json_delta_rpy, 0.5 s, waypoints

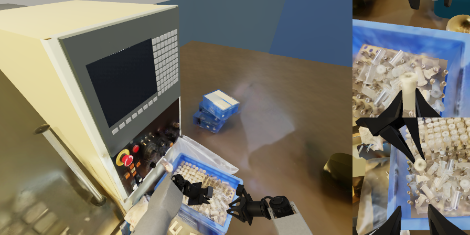R 476 -159 239, 27 73 -63, 81 -53 -27, 31. L 529 -70 198, -10 -72 -68, -95 26 -14, 14. Base. Camera 155 61 1049, 76 1 -65, -1 -100 -3

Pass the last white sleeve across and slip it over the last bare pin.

{"right": {"position": {"x": 12.3, "y": 24.9, "z": 9.0}, "rotation": {"roll": 0.2, "pitch": -0.1, "yaw": 0.2}, "grip": 0.35}, "left": {"position": {"x": -17.4, "y": -6.3, "z": 1.7}, "rotation": {"roll": -8.4, "pitch": 2.8, "yaw": 3.4}, "grip": 0.09}}
